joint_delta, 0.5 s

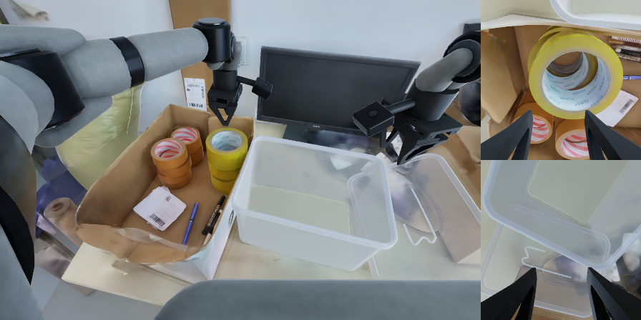R joints -72 86 -64 -135 0 24 -79, 388 -229 315, 0 -1 -100, 97 26 0, 45. L joints -68 27 -59 -82 -14 33 -85, 584 95 252, 0 0 -100, -99 17 0, 46. Torso joints 640. Base. Camera 64 58 620, 70 0 -72, 0 -100 0

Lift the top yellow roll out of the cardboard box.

R500500500500500500500499 L500500500500500500500499 B521496500
